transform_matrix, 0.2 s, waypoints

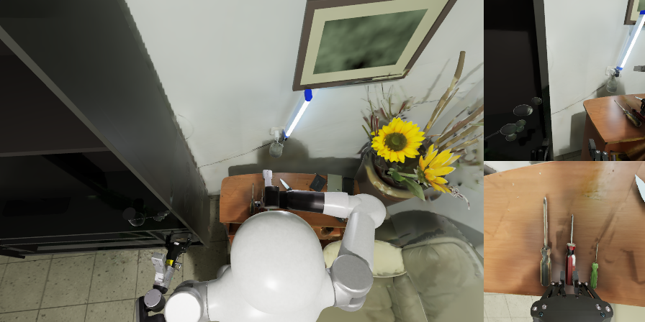R 378 -51 41, 20 7 -98, -14 -99 -10, 13. L 254 321 145, 93 -28 -25, -29 -96 1, 69. Camera -1 58 1234, 47 -3 -88, -10 -99 -2
right matrix: 0.971 -0.137 0.195 0.378 -0.154 -0.985 0.074 -0.051 0.182 -0.102 -0.978 0.041; gripper: 0.013
left matrix: 0.243 -0.288 0.926 0.254 -0.060 -0.958 -0.282 0.321 0.968 0.013 -0.249 0.145; gripper: 0.069

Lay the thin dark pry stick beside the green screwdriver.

right matrix: 0.980 0.034 0.196 0.380 0.019 -0.997 0.079 -0.051 0.198 -0.074 -0.977 0.048; gripper: 0.009
